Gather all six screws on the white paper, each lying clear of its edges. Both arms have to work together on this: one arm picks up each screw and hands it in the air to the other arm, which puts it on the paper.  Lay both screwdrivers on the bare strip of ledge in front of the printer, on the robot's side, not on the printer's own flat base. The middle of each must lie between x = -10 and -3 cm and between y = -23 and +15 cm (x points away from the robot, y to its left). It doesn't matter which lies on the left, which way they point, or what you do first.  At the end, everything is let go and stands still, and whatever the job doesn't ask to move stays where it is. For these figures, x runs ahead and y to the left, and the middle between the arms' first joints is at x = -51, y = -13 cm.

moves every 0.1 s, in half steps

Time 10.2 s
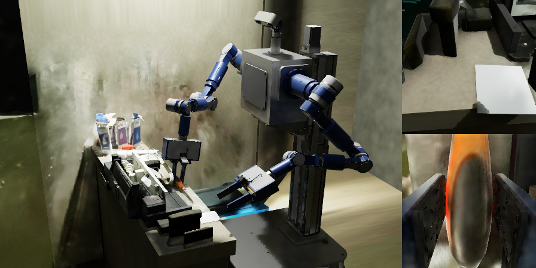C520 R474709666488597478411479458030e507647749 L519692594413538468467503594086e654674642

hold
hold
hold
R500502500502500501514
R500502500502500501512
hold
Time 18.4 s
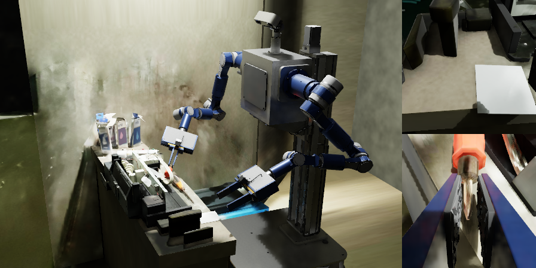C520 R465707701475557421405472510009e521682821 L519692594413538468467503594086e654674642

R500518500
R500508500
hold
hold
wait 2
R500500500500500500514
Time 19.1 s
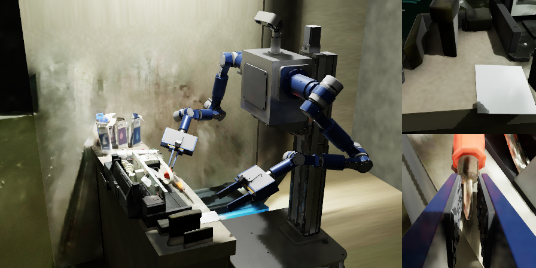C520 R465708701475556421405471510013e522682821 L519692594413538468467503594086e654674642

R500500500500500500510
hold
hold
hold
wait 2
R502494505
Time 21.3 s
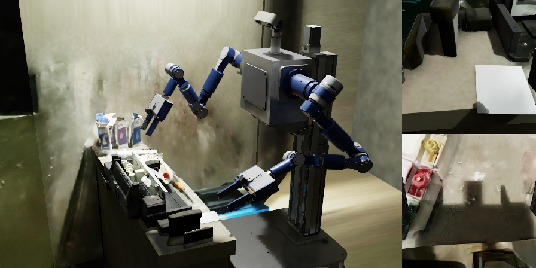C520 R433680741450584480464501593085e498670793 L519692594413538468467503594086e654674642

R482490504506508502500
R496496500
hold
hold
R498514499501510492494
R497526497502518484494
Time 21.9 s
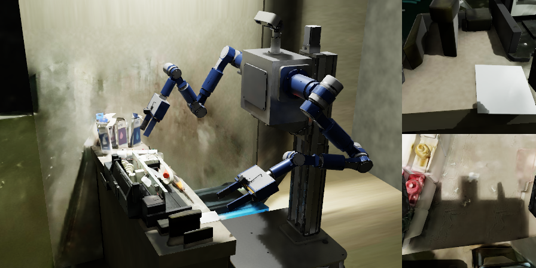C520 R431682741453587484470501595082e496667789 L519692594413538468467503594086e654674642

R495552492500536466487
R494572487501552451487
R496582482503556446487
R498584478501556445487
R500572477502544460487
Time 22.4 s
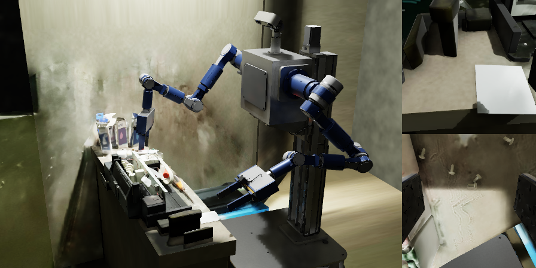C520 R430702738490600499518502598059e491656773 L519692594413538468467503594086e654674642

R500560477503530474487
R500538483501514485487
R499518491500504496487
R500508496500502500487
R501502498500502500487
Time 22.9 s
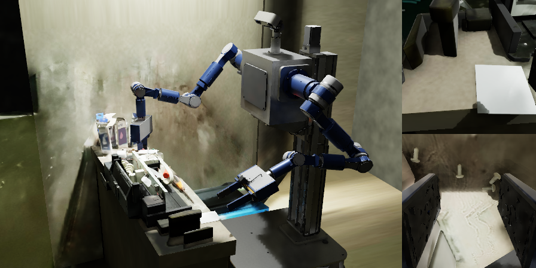C520 R430709734500600501527499596037e489650769 L519692594413538468467503594086e654674642

R500500500500500500487
R500500500500500500487
R500500500500500500487
R500500500500500500488
R500500500500500500493
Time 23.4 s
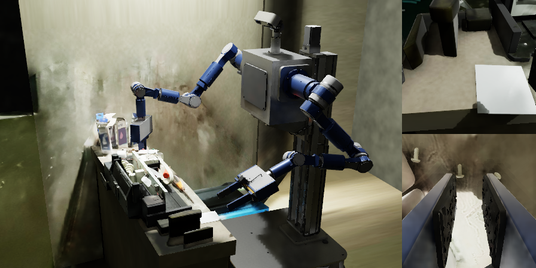C520 R430709734500600501528499596016e489650769 L519692594413538468467503594086e654674642

hold
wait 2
R501502498
R501506496
R502510494
R501514492
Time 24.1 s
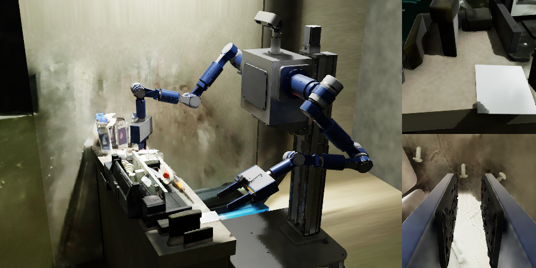C520 R430710734499600500527500596015e489650769 L519692594413538468467503594086e654674642

R500516494
R501514496
R501510498
R501506498
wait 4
R500502500500502500495
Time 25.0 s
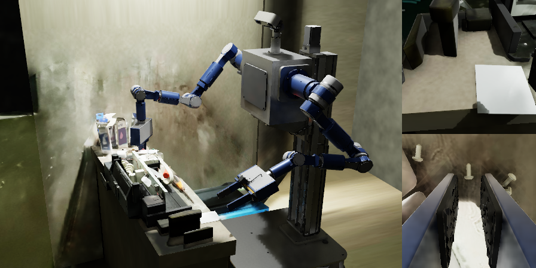C520 R430712733499600500527500596013e490651768 L519692594413538468467503594086e654674642

R500502500500502500495
R500502500500502500495
R500500500500500500495
R500500500500500500495
R500502500500500500495
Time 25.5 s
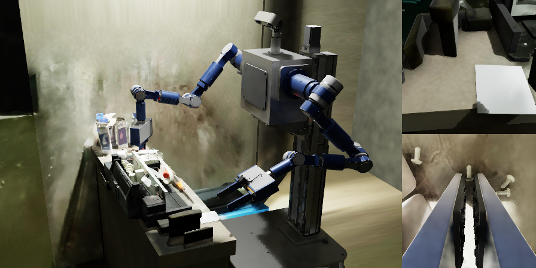C520 R430712733499600501528499596004e490651768 L519692594413538468467503594086e654674642

hold
hold
hold
R500500500500500500507
hold
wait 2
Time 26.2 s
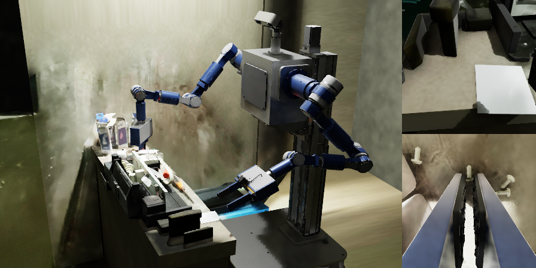C520 R430712733499600501528499596004e490650768 L519692594413538468467503594086e652675641

R500496500 L488496510506502496493
R500490500 L474492518512504492493
R503466497496494499500 L446480538523510485467
R504442495494490498500 L424474555531516479469
R505414491490482498500 L413464568536518477460
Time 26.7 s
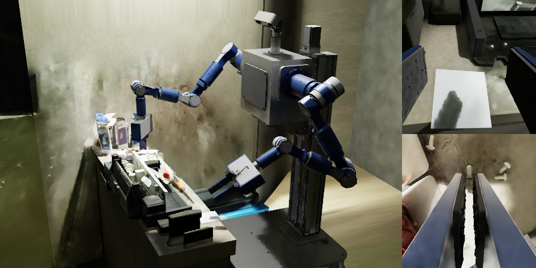C520 R432704732501600498522502597004e489649768 L507690604418555484474488596044e632683626

R509396488488474498500 L414466573537518475467
R520402473482470498500 L422462584539520476485e306492418
R533416461475470497500 L434466593544520474495e327474443
R552440440469470497500 L440470599546520474500
R564458424463468497500 L445470603545522476500
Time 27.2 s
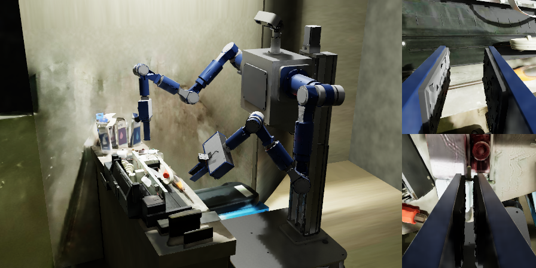C520 R440683721506597477496524597004e488646767 L490683628435572524484456588022e587681610

R573468416459468496500 L448472607546522474500
R574470414459470496500 L450470607546520474500
R577482413459476496500 L450470607548520475500
R577490413458480493500 L450472607548520473500
R579502414459488491500 L454476600543520475500
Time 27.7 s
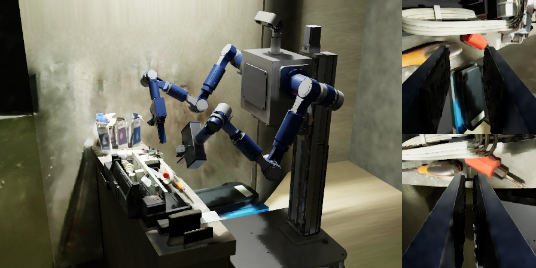C520 R460679698519581445478558578004e500655761 L477677656461566564483426565021e563670615

R577508413459494491500 L458480596537518480500
R575510417461494490500 L470494576526510488500
R571510422463494491500 L481506557514506492500
R550506444473496492500 L492510533506502496500
R532504465483498494500 L498508518
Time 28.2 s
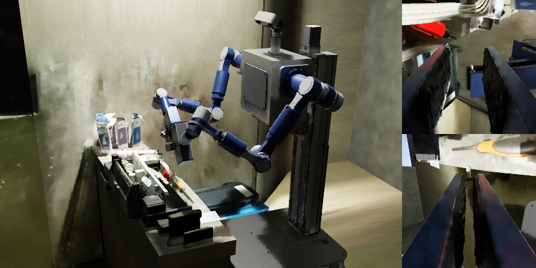C520 R476681680528560425480580556004e516664757 L471677671472557577480418553021e555666622

R514500484492500499500 L499504508
R506500496
hold
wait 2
L501502503
L502506505
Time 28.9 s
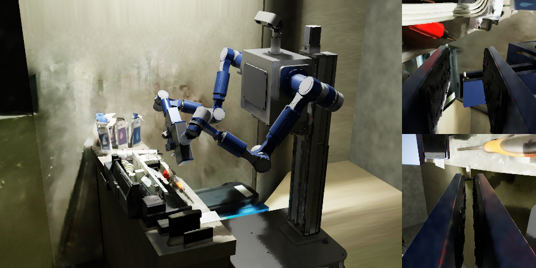C520 R477681678528558423480582554004e518664757 L471677672472557577480418553021e555666622

L500510511500500500495
L501512513500500500495
L501512515
L501510515
L500508513
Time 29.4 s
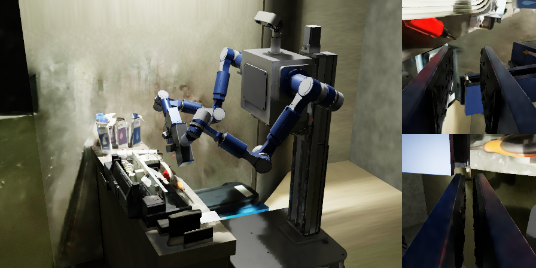C520 R477681678528558423480582554004e518664757 L471680676472557577480418553017e556667624

L498508510
L500504506
L500502504
hold
hold
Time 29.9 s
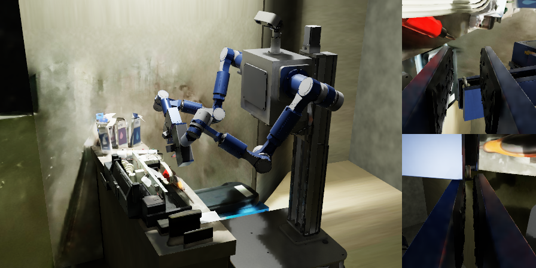C520 R477681678528558423480582554004e518664757 L471681677471557577480418553017e556668625

hold
hold
L499502502
L499504502
hold
L500502500
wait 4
L500502500500500500495
L500500500500500500495
L500500500500500500495
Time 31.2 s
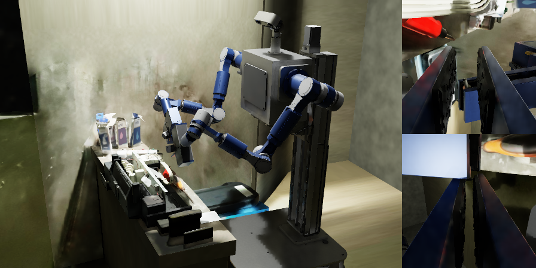C520 R477681678528558423480582554004e518664757 L471681677471557577480418553012e557668625

L500500500500500500495
L500500500500500500495
L500500500500500500495
L500500500500500500495
hold
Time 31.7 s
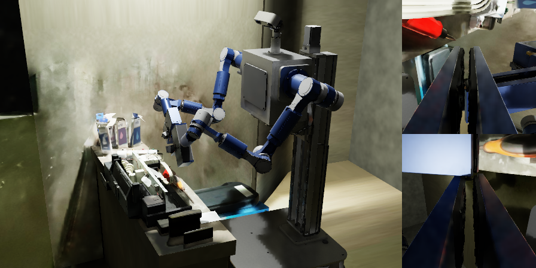C520 R477681678528558423480582554004e518664757 L471681677471557577480418553003e557668625

hold
hold
L500500500500500500507
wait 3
R500500500500500500514
R500500500500500500509
hold
hold
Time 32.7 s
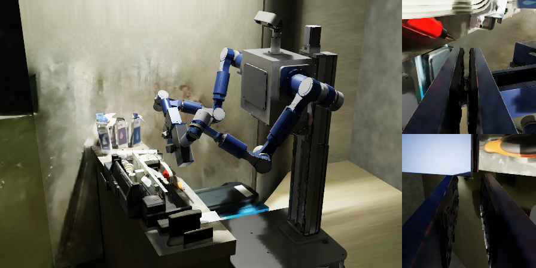C520 R477681678528558423480582554014e518664757 L471681677471557577480418553003e557668625

hold
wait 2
R495494513502498501500 L498500499
R490490526 L496500500
R471490551510494508500 L496496492
R454494573517488513500 L497492486
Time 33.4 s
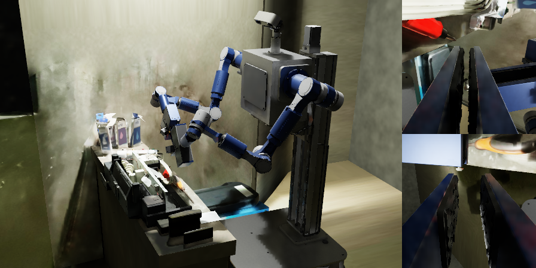C520 R474679686529562427475578557014e512663759 L471681677471557577480418553003e557668624

R437504583523484519500 L510490455492500499500
R429512589528480523500 L526490429484500498500
R424514589530480524500 L542500404472496496500
R424514591528480523500 L551514391462496494500
R426514592528480523500 L555520384460496494500
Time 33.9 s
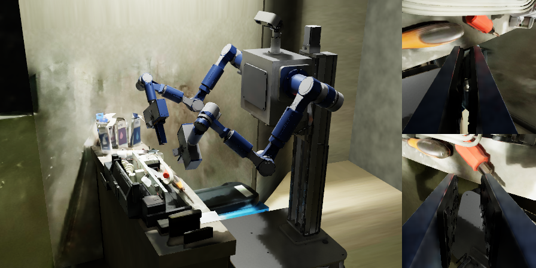C520 R455682709525583450450555566014e492655771 L480682655473574562476433570003e558666614

R426514592530480524500 L555520384460496494500
R424514591530480524500 L557522385458496493500
R424514591528480523500 L557520385458496493500
R426514592528480523500 L555520384457496495500
R426512592530482524500 L555520384457494495500
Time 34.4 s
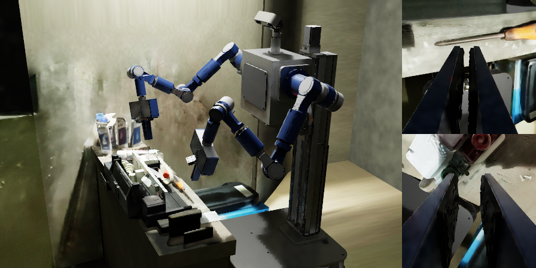C520 R436686733513597478428524565014e480646782 L495687624475593528471466589003e564664600

R434524582528482521500 L556522388460494494500
R441534574525482520500 L555524392460496492500
R461562554520486514500 L540538415468498495500
R476584536516490510500 L527548438476498495500
R490584522511492504500 L520554458484498496500
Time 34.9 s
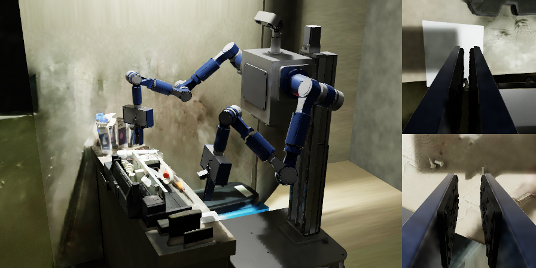C520 R425700747501600497418502557014e478646788 L505696602480598499466494594003e574665591

R496574516508494503500 L514558469488498498500
R499546508 L507544481492498499500
R500524506 L504526489494500500500
R499510502 L502510494
hold
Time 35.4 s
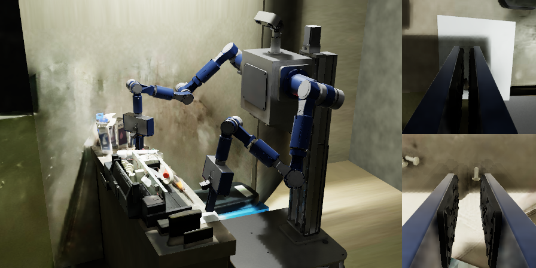C520 R424709749500600500417500555014e480650790 L507704599480598494466499594003e579668590

hold
hold
R499502502 L501506498
R499504504 L503510499
R498508506 L503516497
R497510508 L505520498501498498500
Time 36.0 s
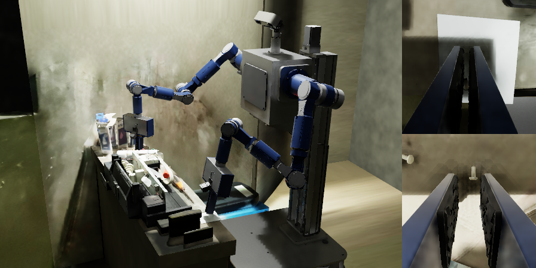C520 R424710750500600500417500555014e480650790 L507706598480598494466499594003e581668590

R498512506 L505520498
R499512504502502501500 L503518499
R499508502 L501512498
R500506500 L501506498
hold
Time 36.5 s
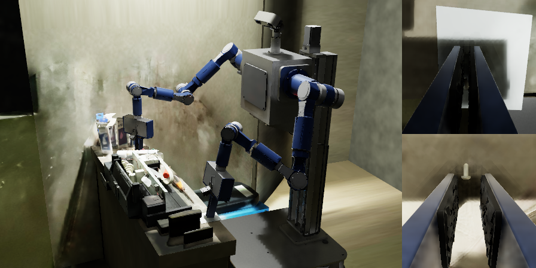C520 R423712751499600501417499556014e480651790 L508709598481598494465499594003e582669590

hold
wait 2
R500500500500500500495 L500500500500500500514
R500500500500500500495 L500500500500500500510
R499500502500500500495
R500500500500500500495
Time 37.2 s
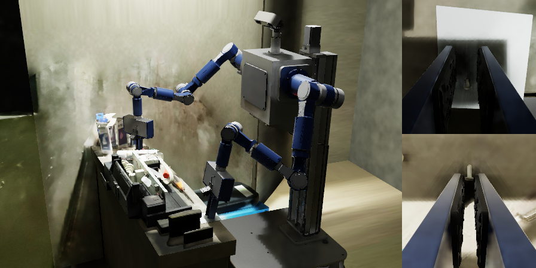C520 R424712751500600501417499556005e481651790 L508709598481598494465499594013e582669590

R500500500500500500495
hold
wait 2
R500500500500500500507
hold
hold
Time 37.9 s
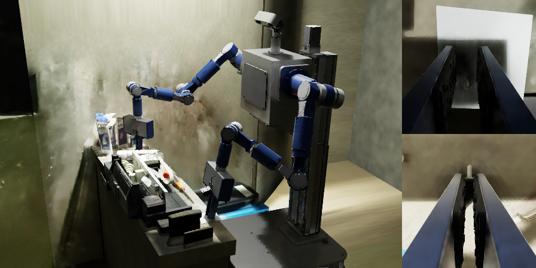C520 R424712750500600501417499556004e481651790 L508709598481598494465499594013e582669590

hold
R500494500 L499492502
R500486500 L499484502
R505456493498510499500 L497454509506500502500
R509430488498520499500 L494426517512502502500
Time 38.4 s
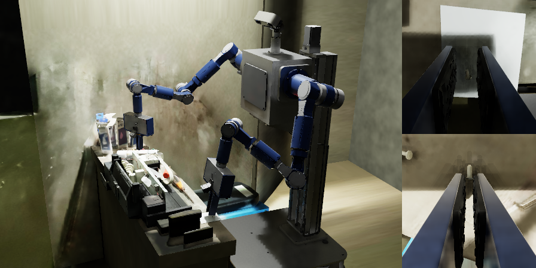C520 R425707751500600501420500560004e480650789 L508704598481598496466497594013e579668590

R519416471496530499500 L478420541522502504507
R531412456496536499500 L468424565530502505507
R550434433495534496500 L454444590536504507500
R564456413495530496500 L444464605538504508500
R572470403495528496500 L441472613540504506500
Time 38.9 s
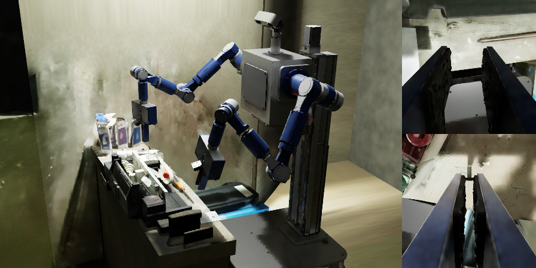C520 R436690734502600496443504582004e482646778 L497688620476594526469468589020e567665598

R573474399494526498500 L441472615542506507500
R576476398489524494500 L441472615542506507500
R576476398484522492500 L441472613540504506500
R576482398468516484500 L443472613540504506500
R579484397451510478500 L443472613542504507500
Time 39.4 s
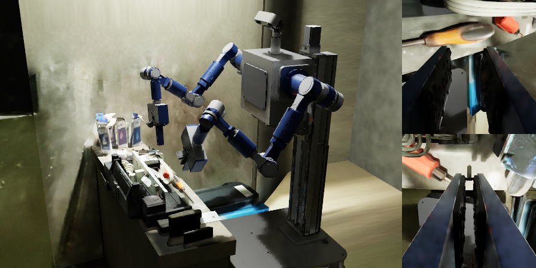C520 R456684708509597476461525589004e494649763 L482682650473575560475435571020e559666611

R579488397439508473500 L445474610540504508500
R579488395434506471500 L448478607538504508500
R575490400436504472500 L461492588526502503500
R573488405439504475500 L474504571516502502500
R552492434456504482500 L488510545506502500500
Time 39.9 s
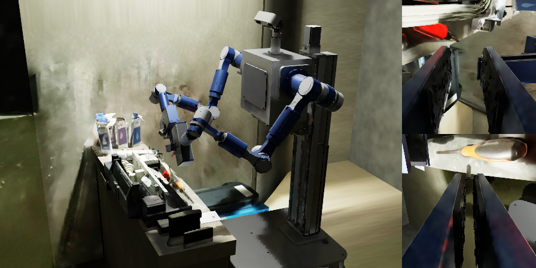C520 R474682682526566429477575562004e512663759 L471678672471557577481418554020e555666623

R534496459473502488500 L495512524
R516498480487500495500 L499506508
R507498494
hold
hold
L500504504
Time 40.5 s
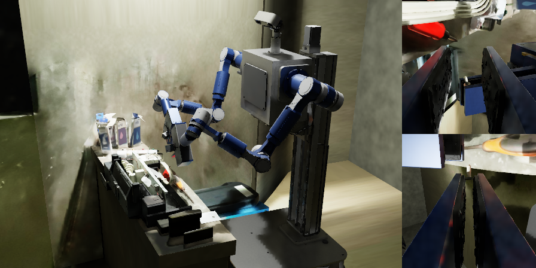C520 R478682678528558424481581555004e518665758 L471680674472557577480418554020e556667624

L501506509
L502508511500500500495
L503508514500500500495
L502506511
L502502507
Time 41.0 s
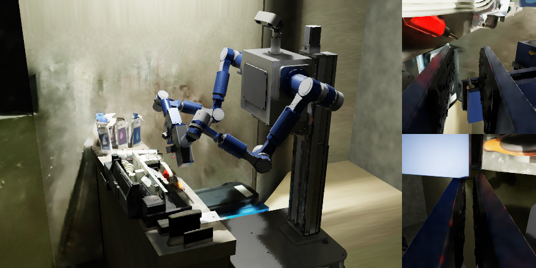C520 R478681678528558424480581555004e518665758 L471682677472558577480418554016e556668626

L501500503500500500495
L500500500500500500495
L500500500500500500495
L500500500500500500495
L500500500500500500495
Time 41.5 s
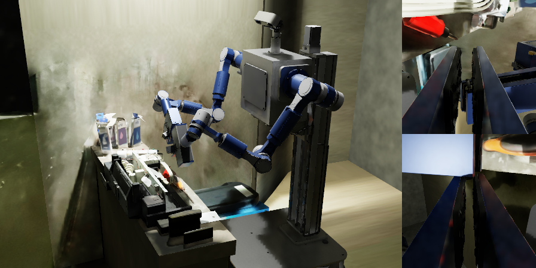C520 R478681678528558424480581555004e518665758 L471682677472557577480418554005e557668626

L500500500500500500495
hold
hold
hold
L500502500500500500507
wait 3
R499500502500500500514
R500500500500500500509
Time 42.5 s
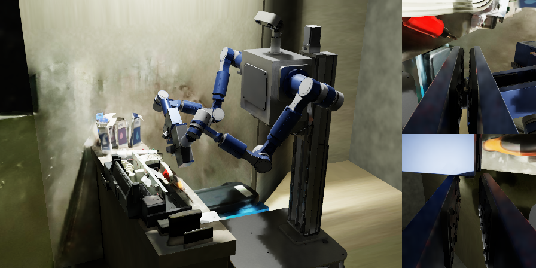C520 R478681678528558423480582554013e518665758 L471682677472557577480418554003e557668626

hold
hold
hold
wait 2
R495496513501498503500 L498500499
R491490524502496505500
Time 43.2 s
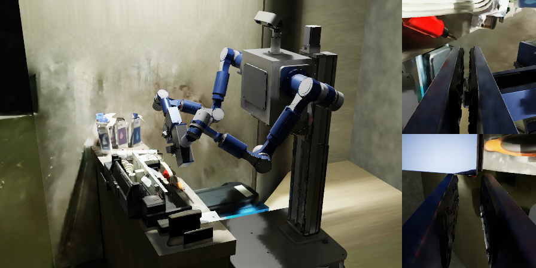C520 R477680679528558424479581554014e515664759 L471682677472557577480418554003e557668626

R473490545506484519500 L496496494
R459492564508470531500 L495494490
R442502577511458545500 L509490463494498500500
R432512581514450554500 L524488436485498499500
R427516584517448557500 L539500412474498497500
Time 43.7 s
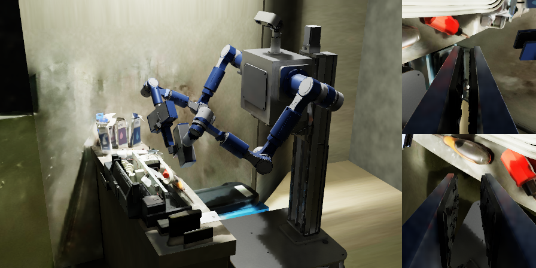C520 R464681697527575440433559545014e498659769 L475681668472563572479423560003e557667621

R427516584517448557500 L549510396464496493500
R427514584517444551500 L553518390460496494500
R428514584519440546500 L553520390457496495500
R428514584522436540500 L556522388456494492500
R428514584525434535500 L556522388458494493500
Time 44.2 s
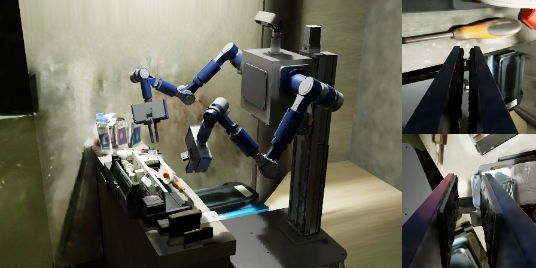C520 R446685719517593468402518500014e481648783 L489685639474587542472451583003e561666608

R427512584526434533500 L556520388458496493500
R427514582525434531500 L556520388456496492500
R440530572523440525500 L552522393458496493500
R450544560521448523500 L550524399462496494500
R470568542518462515500 L537538422470496495500
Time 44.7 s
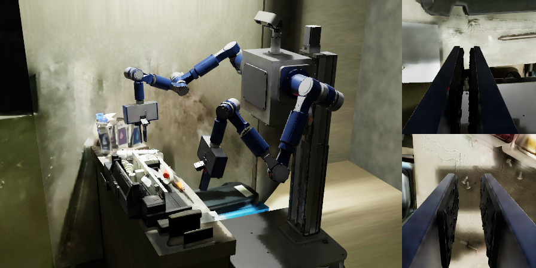C520 R430693737503600494414500449014e474639790 L502691612478597507467486593003e568665596

R484586526514472509500 L525548443478496496500
R496580518509480505500 L516554461484498498500
R498564512506488502500 L512556473488498498500
R497538508 L508542484492498497500
R500518504 L504526489494500500500
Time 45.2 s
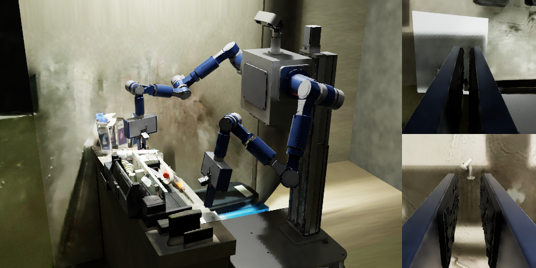C520 R428709741500600501421501439014e476643792 L506703604480598494465498594003e576669593

R499506502 L502512494
L501504496
hold
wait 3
R499504502 L500504500
R499506502 L500506500
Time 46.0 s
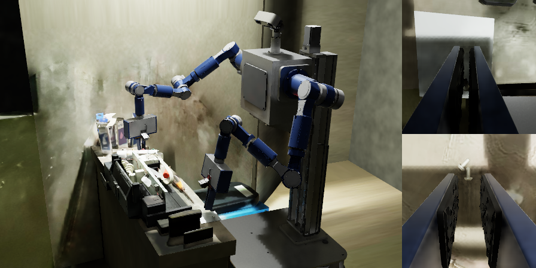C520 R428709741500600501421500438014e476644792 L506704603479598493466499594003e578669593

R499510502 L500514500
R499514504 L498520499501500498500
R499516504 L500520500
R499514502 L500516500
R500508500 L500512500
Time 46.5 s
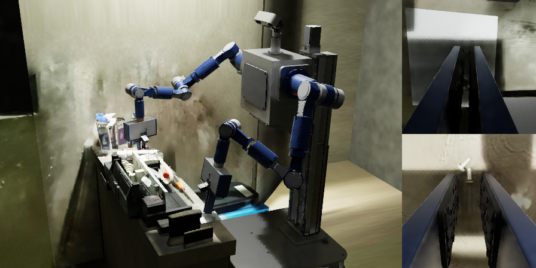C520 R428712742500600501421500438014e477645792 L506708603480598494466499594003e579670593

R500506500 L500506500
hold
hold
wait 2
R500502500499500502495 L500500500500500500514
R500502500499500502495 L500500500500500500509
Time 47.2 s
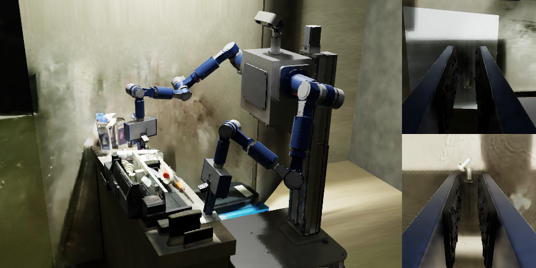C520 R428712742499600500422500438010e477645792 L506709603480598494466499594012e579670593

R500502500500500500495
R500502500500502500495
R504504501501500498495
hold
hold
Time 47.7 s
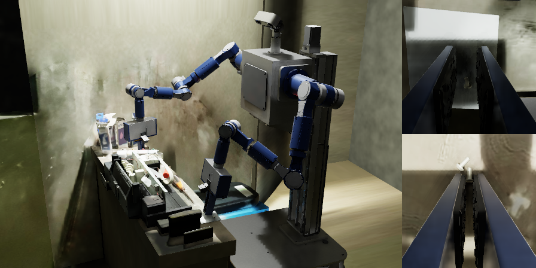C520 R428712742499600500421500438004e477645792 L506709603480598494466499594013e579670593

hold
R499502502500502500507
hold
hold
hold
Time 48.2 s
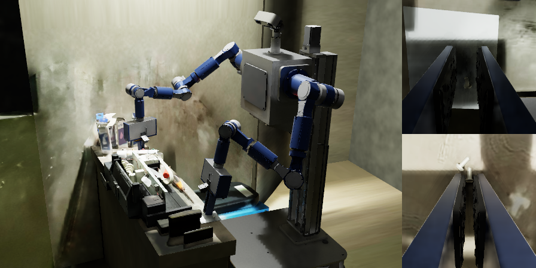C520 R428712742500600500421500438004e477645792 L506709603480598494466499594013e579670593

R500494500 L500496500
R500488500 L500490500
R503470497498518499500 L498464506504500500500
R505454493494534498500 L496444511508500501500
R506438489491554495500 L486428527516502504508
R509430486490572492500 L480424542522502504508
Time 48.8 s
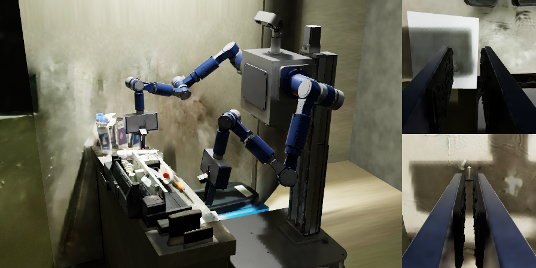C520 R429702741502600496406501467004e477644791 L505698607480598502466491594019e573667594

R519434473489580490500 L466438562528502504500
R529442462487580484500 L458456580534504506500
R545458442482578479500 L451468593538504508500
R557472427477576475500 L449472598538504506500
R564476419479574471500 L448474600538504506500
